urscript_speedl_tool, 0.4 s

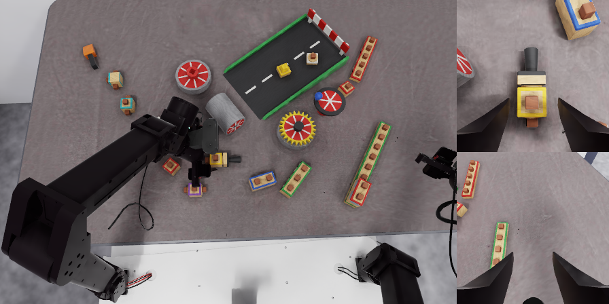R 453 575 159, 32 73 61, 89 0 -47, 44. L -40 729 208, 51 86 0, 2 -1 -100, 54. Camera 765, 0 95 30, 100 0 0

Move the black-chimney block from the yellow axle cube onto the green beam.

speedl(in_tool([0.000, 0.000, 0.000, 0.00, 0.00, 0.00]), a=5) # right
rq_move(132) # right
speedl(in_tool([-0.006, -0.001, 0.025, 0.00, 0.00, 0.00]), a=5) # left
rq_move(107) # left
